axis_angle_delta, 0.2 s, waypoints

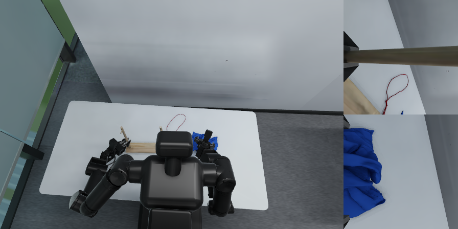R 338 -231 110, 62 -24 -75, -35 -94 1, 107. L 295 327 141, 73 -55 -42, -60 -80 -1, 15. Camera -176 -1 1504, 46 2 -89, 5 -100 0

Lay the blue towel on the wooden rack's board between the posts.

right position: 1.5 -0.4 -3.4; rotation: -0.07 -0.43 0.90 0.4
left position: -0.3 0.0 -0.5; rotation: 0.20 0.96 0.18 1.0; gripper: 0.0
